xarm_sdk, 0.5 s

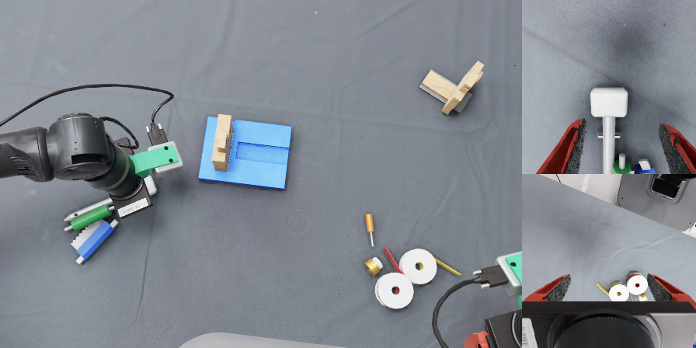R 194 -266 194, -11 1 -99, -32 95 4, 98. L 365 247 50, 1 -10 -100, -89 -46 4, 51. Camera 206 41 921, 22 2 -97, 9 -100 0
right.set_servo_cartesian([194.1, -266.3, 193.8, 177.5, -5.6, -161.3])
right.set_gripper_position(850)
left.set_servo_cartesian([364.8, 247.1, 49.9, 177.9, -5.3, -62.2])
left.set_gripper_position(442)

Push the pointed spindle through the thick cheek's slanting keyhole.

right.set_servo_cartesian([194.1, -266.4, 193.8, 177.5, -5.6, -161.3])
left.set_servo_cartesian([375.8, 247.0, 57.0, 180.2, -7.2, -60.7])
left.set_gripper_position(434)
